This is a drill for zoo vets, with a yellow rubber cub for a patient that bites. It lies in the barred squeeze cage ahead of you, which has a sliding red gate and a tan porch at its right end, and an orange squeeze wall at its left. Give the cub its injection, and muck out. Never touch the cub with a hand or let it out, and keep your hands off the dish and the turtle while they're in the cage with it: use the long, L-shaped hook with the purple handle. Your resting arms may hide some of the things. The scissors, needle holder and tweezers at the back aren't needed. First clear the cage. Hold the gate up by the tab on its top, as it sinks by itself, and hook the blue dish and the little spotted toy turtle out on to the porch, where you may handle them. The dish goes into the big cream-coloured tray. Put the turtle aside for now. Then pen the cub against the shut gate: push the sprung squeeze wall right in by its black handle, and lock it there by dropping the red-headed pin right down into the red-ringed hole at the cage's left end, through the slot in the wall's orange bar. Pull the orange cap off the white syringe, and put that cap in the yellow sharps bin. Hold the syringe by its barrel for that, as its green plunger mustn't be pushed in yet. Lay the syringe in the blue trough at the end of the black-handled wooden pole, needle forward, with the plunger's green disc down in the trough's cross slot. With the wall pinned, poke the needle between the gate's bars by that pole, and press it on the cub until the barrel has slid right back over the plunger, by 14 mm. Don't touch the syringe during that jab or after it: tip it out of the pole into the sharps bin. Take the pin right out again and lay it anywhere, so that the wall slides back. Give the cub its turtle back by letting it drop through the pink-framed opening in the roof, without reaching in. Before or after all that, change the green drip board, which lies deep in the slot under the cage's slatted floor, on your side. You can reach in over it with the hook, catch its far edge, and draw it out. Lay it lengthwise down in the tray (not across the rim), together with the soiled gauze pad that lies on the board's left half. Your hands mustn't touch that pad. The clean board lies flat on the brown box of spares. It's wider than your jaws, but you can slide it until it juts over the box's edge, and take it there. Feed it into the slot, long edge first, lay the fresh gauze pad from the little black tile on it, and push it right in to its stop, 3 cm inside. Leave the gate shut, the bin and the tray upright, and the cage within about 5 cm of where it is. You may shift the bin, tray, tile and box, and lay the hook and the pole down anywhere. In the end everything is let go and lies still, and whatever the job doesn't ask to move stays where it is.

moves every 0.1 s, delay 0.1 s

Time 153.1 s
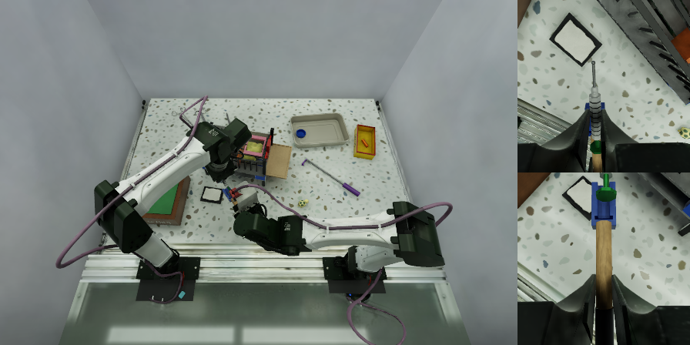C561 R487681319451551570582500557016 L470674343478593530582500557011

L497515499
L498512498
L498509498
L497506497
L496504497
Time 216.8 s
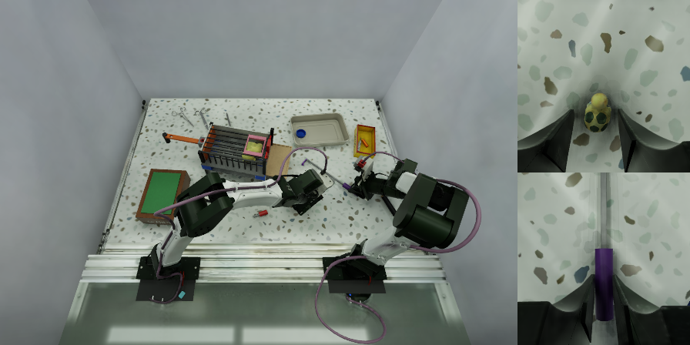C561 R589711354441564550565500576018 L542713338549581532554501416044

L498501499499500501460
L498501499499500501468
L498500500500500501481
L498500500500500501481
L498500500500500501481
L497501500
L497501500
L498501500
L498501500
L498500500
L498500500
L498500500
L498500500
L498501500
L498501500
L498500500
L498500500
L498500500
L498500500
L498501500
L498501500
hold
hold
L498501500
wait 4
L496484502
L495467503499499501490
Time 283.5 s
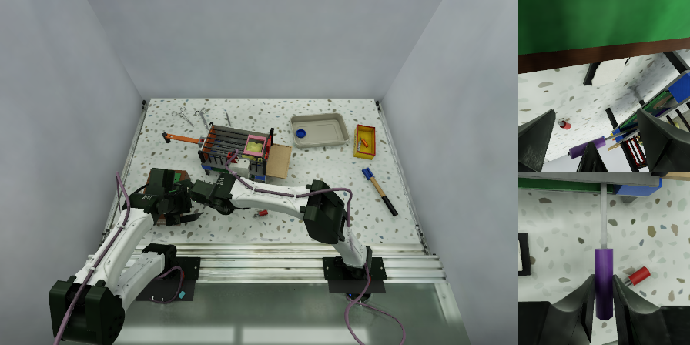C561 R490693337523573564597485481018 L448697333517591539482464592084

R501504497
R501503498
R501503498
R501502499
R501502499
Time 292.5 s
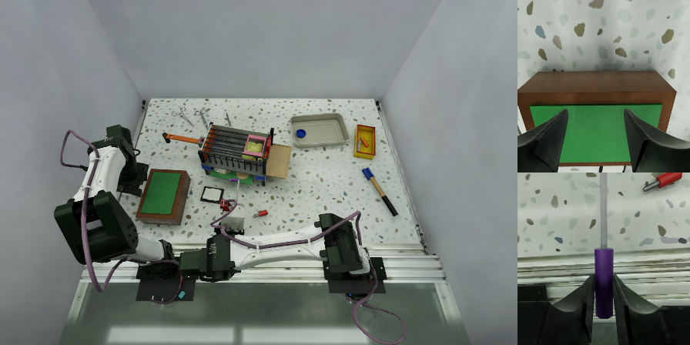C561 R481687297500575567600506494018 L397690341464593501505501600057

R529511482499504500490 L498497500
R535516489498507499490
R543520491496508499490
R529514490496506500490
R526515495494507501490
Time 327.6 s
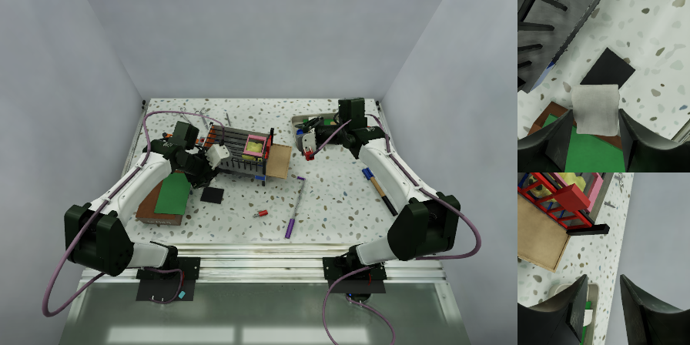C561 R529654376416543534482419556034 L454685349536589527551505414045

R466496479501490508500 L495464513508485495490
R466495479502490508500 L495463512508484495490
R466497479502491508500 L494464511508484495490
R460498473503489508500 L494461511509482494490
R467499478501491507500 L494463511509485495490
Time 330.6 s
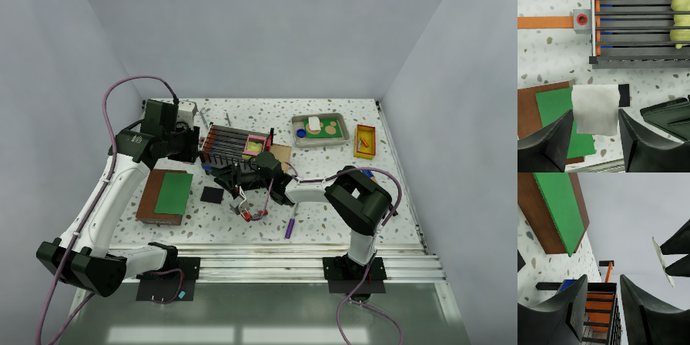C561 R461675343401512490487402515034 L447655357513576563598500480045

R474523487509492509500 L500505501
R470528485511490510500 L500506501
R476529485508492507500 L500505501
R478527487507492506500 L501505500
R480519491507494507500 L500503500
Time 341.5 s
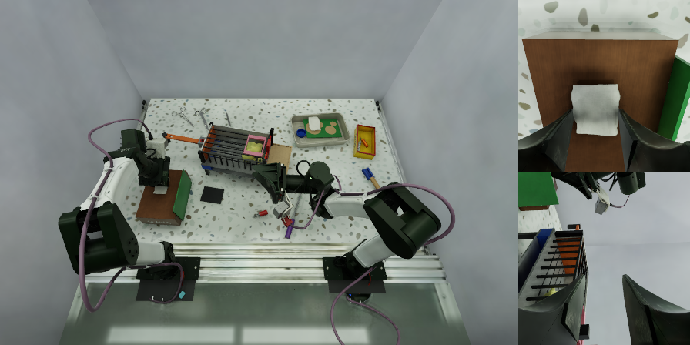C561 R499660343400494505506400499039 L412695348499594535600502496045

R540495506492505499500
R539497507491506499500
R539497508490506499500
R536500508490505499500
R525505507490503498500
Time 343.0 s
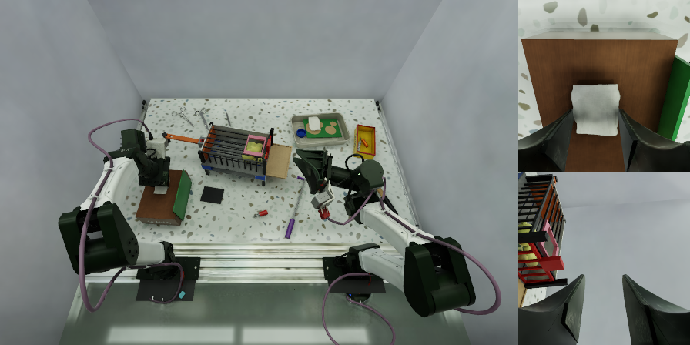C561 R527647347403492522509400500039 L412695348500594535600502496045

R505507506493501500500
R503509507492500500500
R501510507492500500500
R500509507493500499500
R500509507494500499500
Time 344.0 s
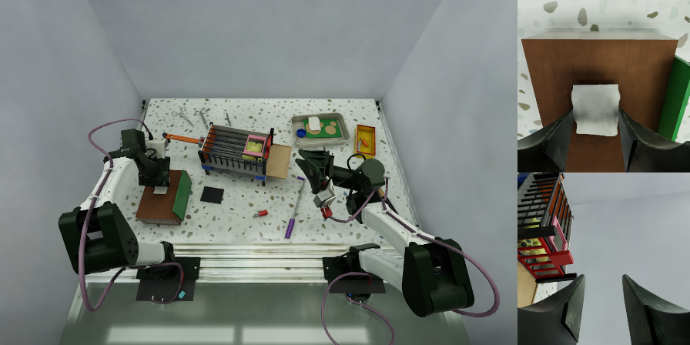C561 R529650348403494523508401507039 L412695348500594535600502496045

R500494500
R500493500
R500495499
R500496499
R500497499
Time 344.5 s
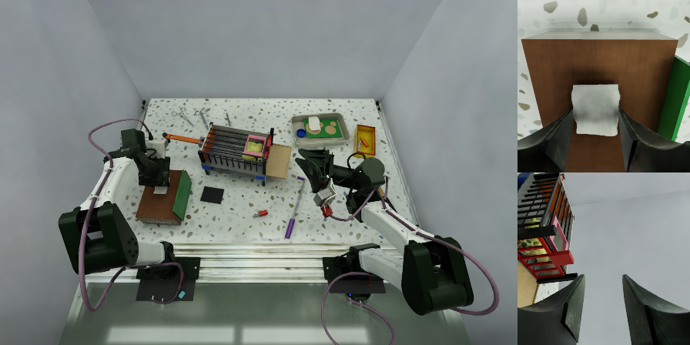C561 R529650349403494523508401508039 L412695348500594535600502496045

R500498500
hold
hold
hold
hold
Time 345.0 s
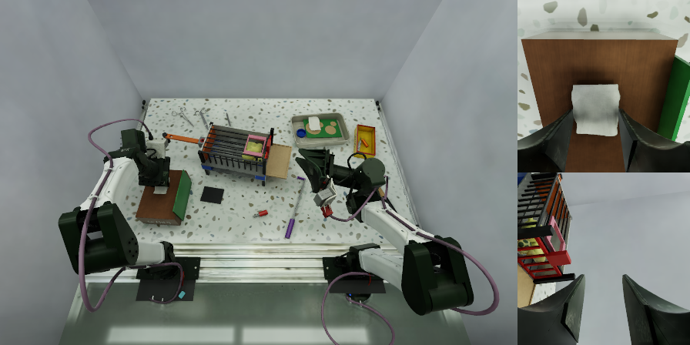C561 R529649348403493523509401506039 L412695348500594535600502496045

hold
L499500500499500500514
L499500500500500500513
L499500500500500500511
hold
hold
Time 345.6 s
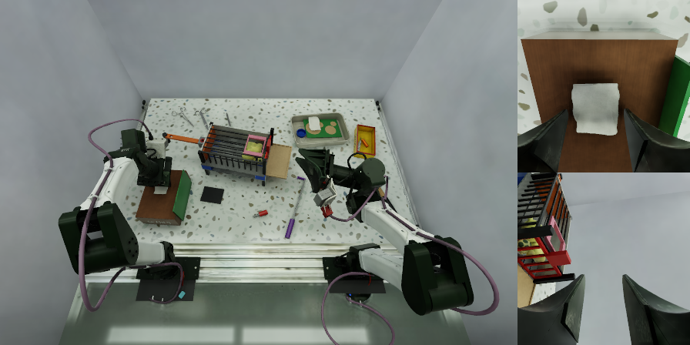C561 R529649348403493523509401506039 L412695348500594535600502496057

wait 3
L500487500
L500475499
L505463499502501500483
L509452502506501500483
L519456501513501498487
L529463499517501496500
L526476499515500496500
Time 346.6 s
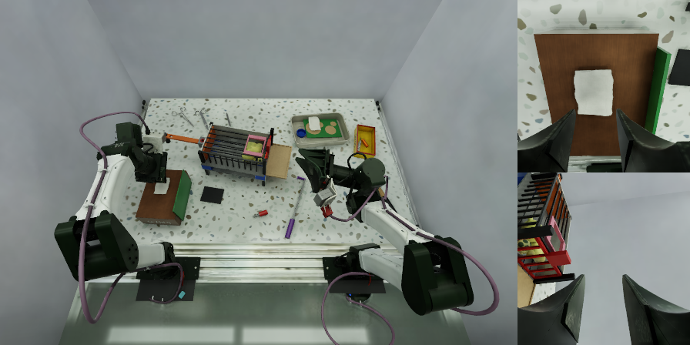C561 R529649348403493523509401506039 L414685348500592539600503495041

L528486500514499495500
L525494503513498494500
L526495505514498494500
L520491507513498495500
L515492510513498496500
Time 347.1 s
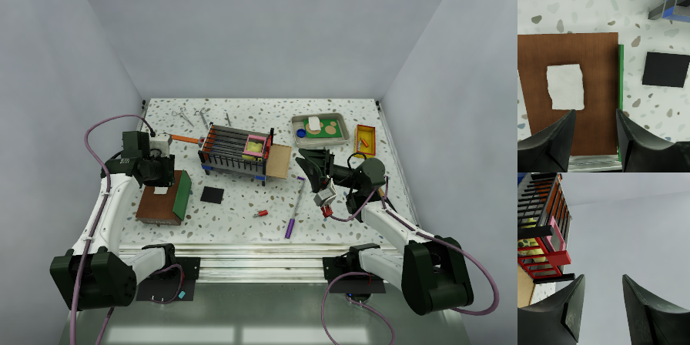C561 R529649348403493523509401506039 L424681345504586551600500494041

L512496511512498497500
L511501508511498497500
L510500507511498498500
L509497509512498498500
L508496511512498499500
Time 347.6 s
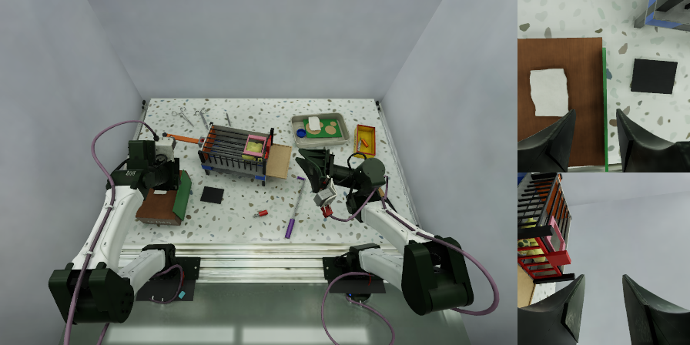C561 R529649348403493523509401506039 L428683345506581558600497494041

L508497510512498499500
L505495510510498499500
L503493510508498499500
L501491510507498499500
L501492509506498499500
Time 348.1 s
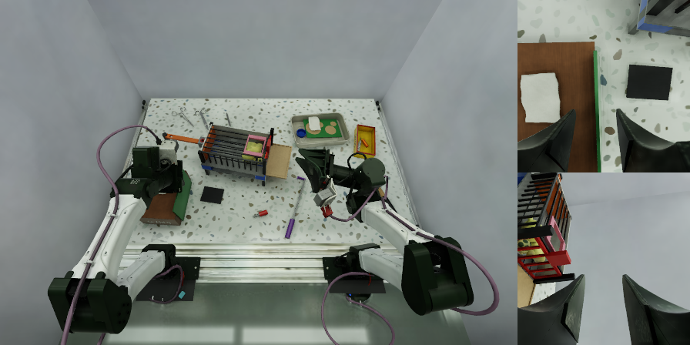C561 R529649348403493523509401506039 L430684345506577563600497494041

L501493508505498499500
L501493507505499499500
L501494506504499499500
L501495504503500500500
L501497502
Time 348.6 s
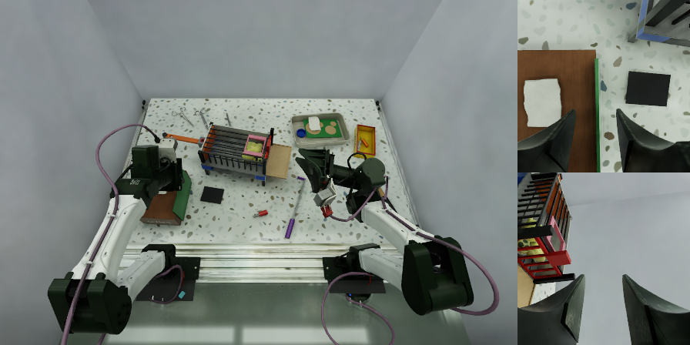C561 R529649348403493523509401506039 L430683347506575566600496495041

hold
hold
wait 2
L500509500
L501516501
L501518501
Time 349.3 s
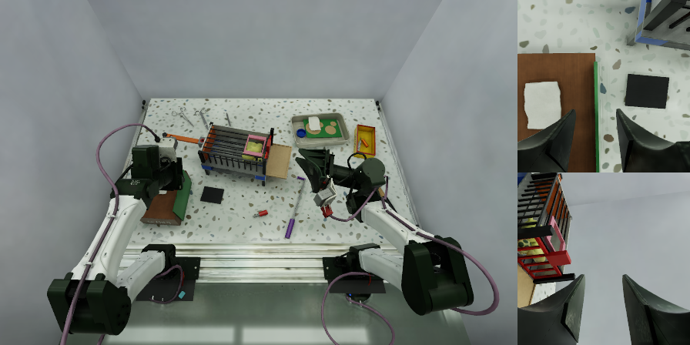C561 R529649348403493523509401506039 L430683348506574567600497495041

L501517502
L501513504500500499500
L501512504
L501513503
L501512502
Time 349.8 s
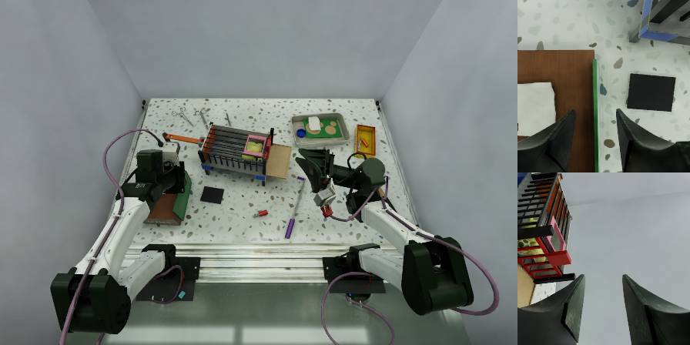C561 R529649349403493523509401506039 L431689348506574567600497495041

L501512502
L501512501
L501511501
L501508501
L501505501
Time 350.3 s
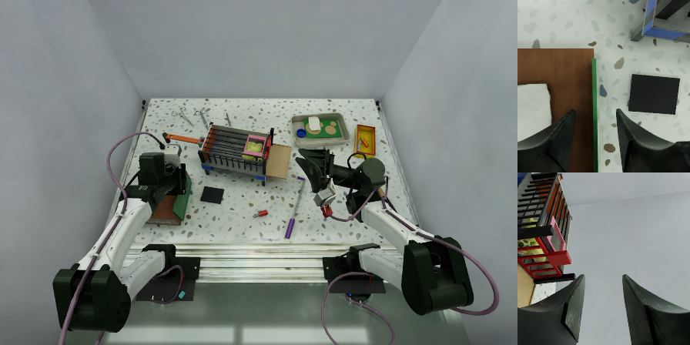C561 R529649349403493523509401506039 L431692348506574567600496495041

L501504501
L501504500
L501504499
L500504499
L500503499
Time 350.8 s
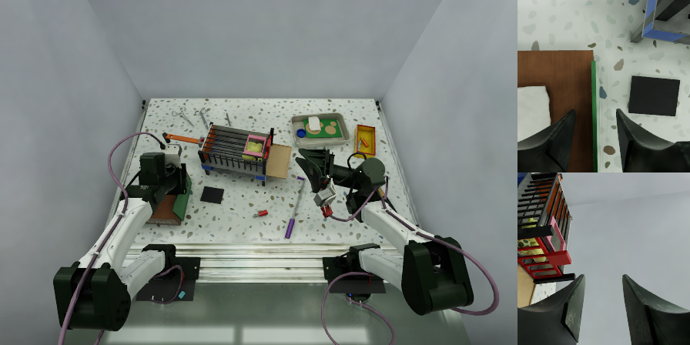C561 R529649349403493523509401506039 L431693348506574567600496495041

hold
hold
hold
hold
L500500500500500500472
L500500500500500500472
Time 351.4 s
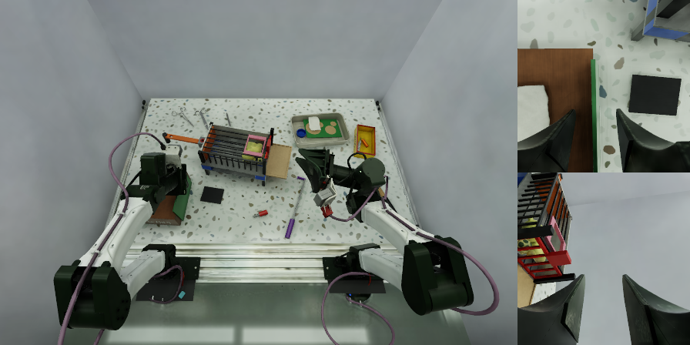C561 R529649349403493523509401506039 L431693348506575566600496495033

L500500500500500500479
hold
hold
hold
hold
L500500500500500500488
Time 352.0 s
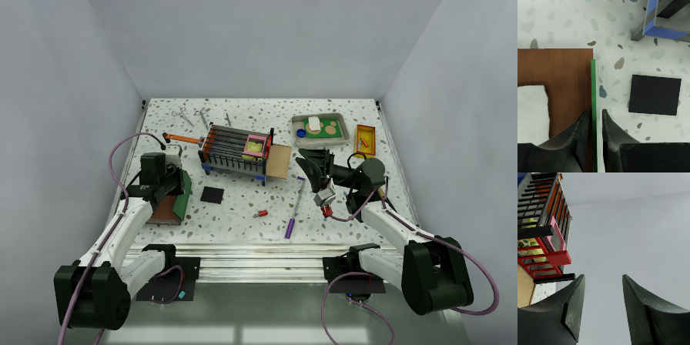C561 R529649349403493523509401506039 L431693348506575566600496495013

L500500500500500500488
L500500500500500500494
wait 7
L503492500
L505484499
L508474498
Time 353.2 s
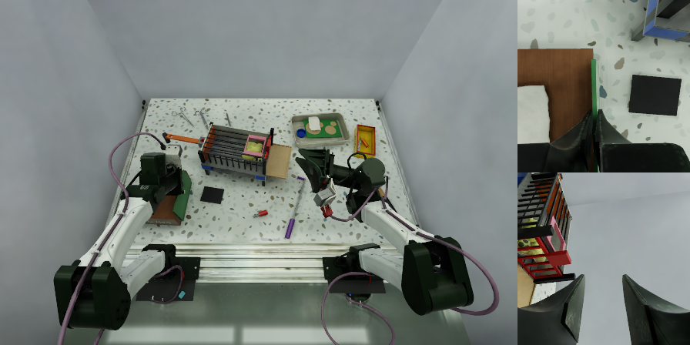C561 R529649349403493523509401506039 L431693348506575566600497495004

L510465497
L510455496
L510450492503498500497
L518452489501499494497
L526457487498500489497
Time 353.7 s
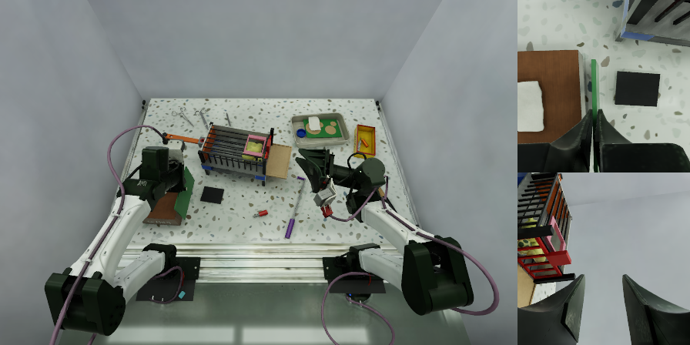C561 R529649349403493523509401506039 L437682346509575566600495492004

L533466488495502482497
L540472489494503478497
L544475491493504474497
L548474492493505473497
L549470494494506471497
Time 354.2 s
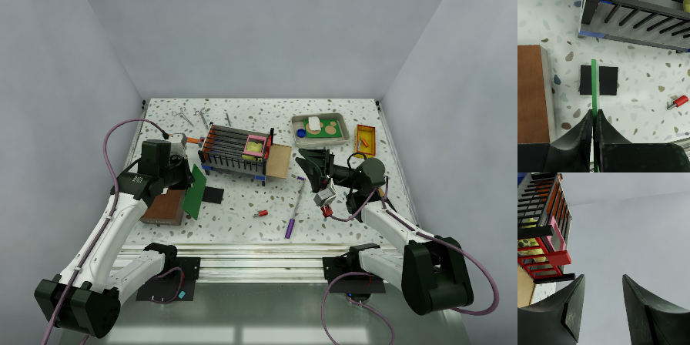C561 R529649349403493523509401506039 L449675343527575560596473492004

L550466496495506470497
L549463497495506470497
L550460499496506470497
L550455502497507469497
L549453504498508469497
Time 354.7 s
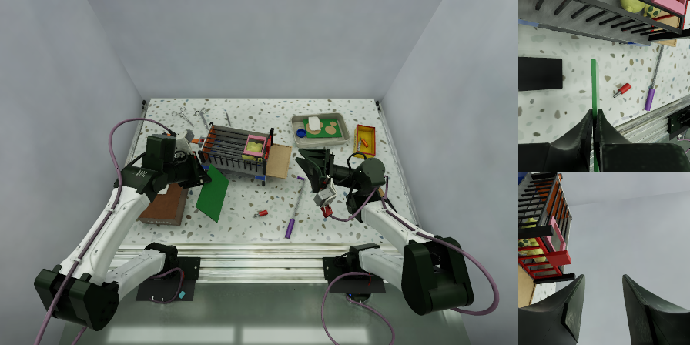C561 R529649349403493523509401506039 L462670341549571551585447493004

L547452506497508469497
L547451507497509469497
L546451510497510469497
L545450512497510468497
L544450520497510469497
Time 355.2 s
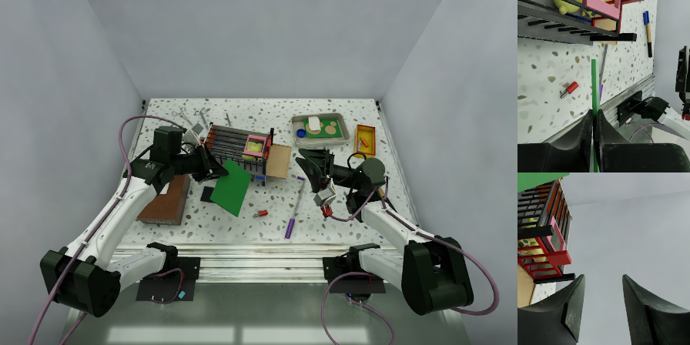C561 R529649349403493523509401506039 L478662344573555541561421496004

L543450526497510469497
L539452533498510470497
L535453537498509471497
L528456531500508476497
L525455530501508477497
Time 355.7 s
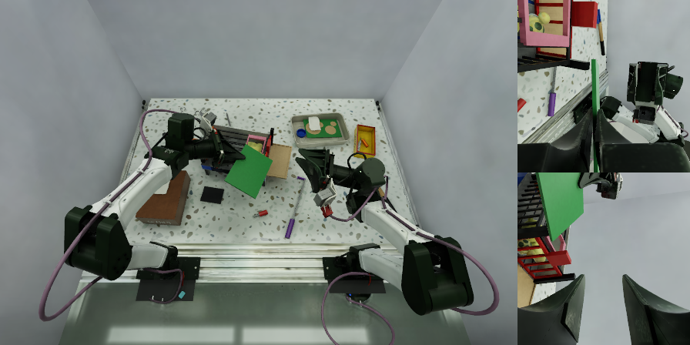C561 R529649349403493523509401506039 L490658355587538532538408505004

L522454527501508479497
L520456526501508480497
L515462519502507484497
L513469513502507486497
L511474509503507488497
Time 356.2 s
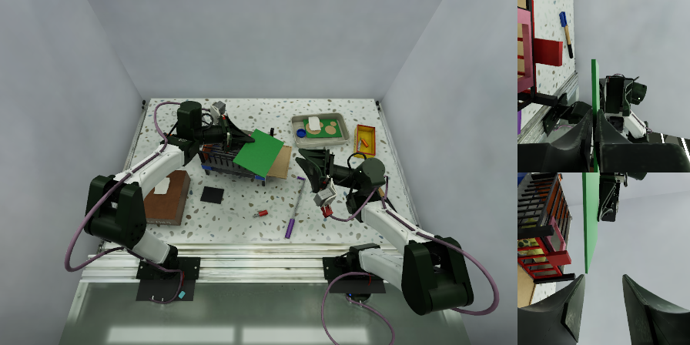C561 R529649349403493523509401506039 L497652366594521526519402511004

L511477509503507489497
L510480507503507490497
L507481503504506492497
L505482500506505494497
L504484499507504495497
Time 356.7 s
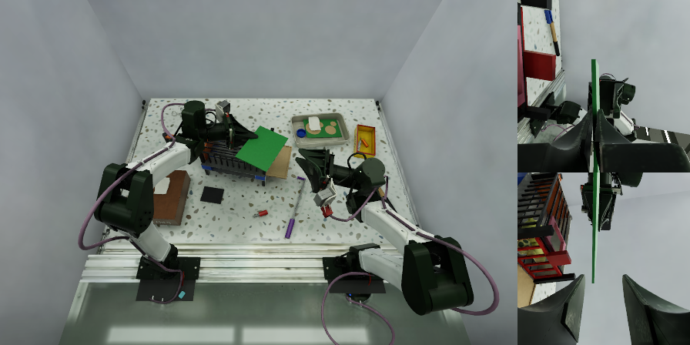C561 R529649349403493523509401506039 L499653370596515523512402514004

L503489498506504496497
L503493498505503497497
L503495498503503498497
L502495497503503499497
L502495496502503499497
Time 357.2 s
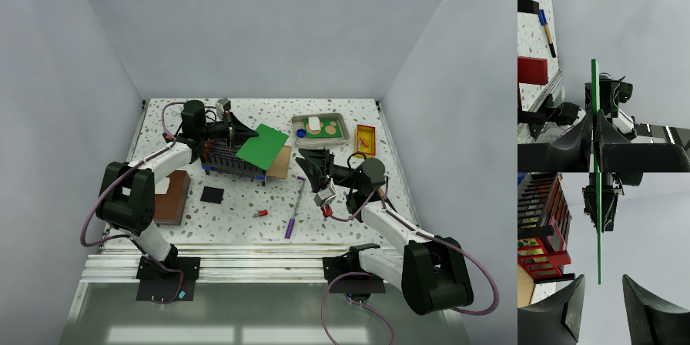C561 R529649349403493523509401506039 L499651370597511523509401510004

L502495496502503499497
L502495496502503499497
L502495496502503499497
L502496497502502499497
L501496498
L500496500
L500497500
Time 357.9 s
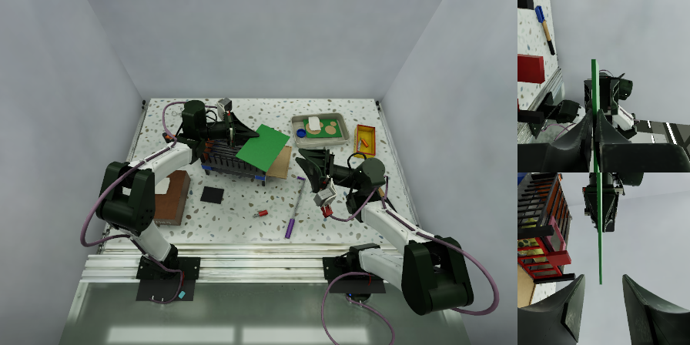C561 R529649349403493523509401506039 L500651369597510520509401509004

L500498501
L500498501
L500498501
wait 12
R491500501
R481499502
R474499505
R471499506
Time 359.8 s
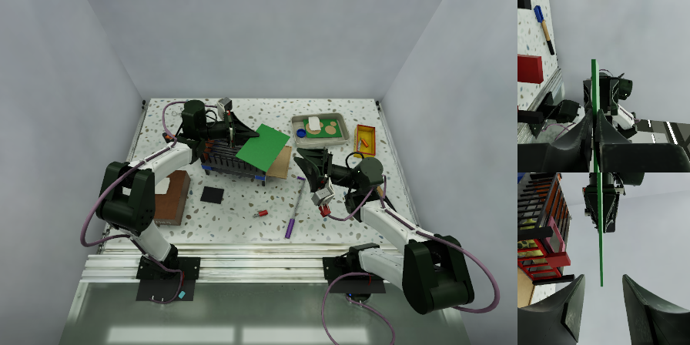C561 R525649349403493522509401507039 L500650369597510520509401508004

R482500507
R485500507
R486498506
R485497504
R486497503
